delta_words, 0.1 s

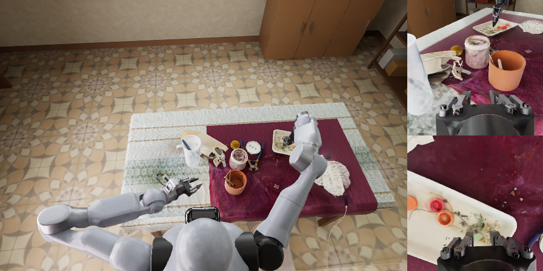R 498 1225 741, -4 99 16, -98 -1 -21, 28. L -27 1133 465, 64 57 51, 62 0 -78, 35. Camera 1281, 0 83 55, 100 0 0

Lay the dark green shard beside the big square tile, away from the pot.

R right 1 down 24 away 1 ccw 1 open 1 L right 0 tipaway 0 open 1
